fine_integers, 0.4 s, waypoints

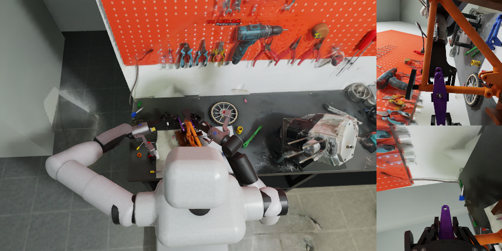R 438 5 197, 69 69 -23, -23 -9 -97, 25. L 438 67 191, 31 -95 3, -22 -11 -97, 20. Camera -117 42 1152, 47 -3 -88, -5 -100 1
43841,494,19659,-16516,7839,-4864,2514,43829,6723,19081,-5951,20651,-22244,1962

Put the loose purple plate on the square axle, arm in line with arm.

43841,494,19659,-16506,7823,-4894,0,44094,5728,19106,-5925,20663,-22268,611
